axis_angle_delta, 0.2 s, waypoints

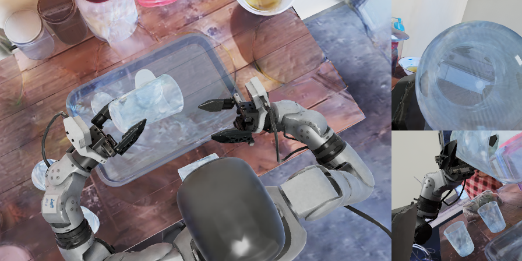R 207 -64 206, 31 90 30, 87 -14 -48, 79. L 278 64 258, 27 -95 18, -93 -21 31, 63. Camera 23 61 991, 22 -11 -97, -47 -88 -1

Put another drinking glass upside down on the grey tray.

right position: -2.8 -2.0 -4.4; rotation: -0.85 -0.47 0.23 27.3; gripper: 8.0
left position: 0.6 2.6 -3.8; rotation: 1.00 0.07 -0.04 28.7; gripper: 2.2
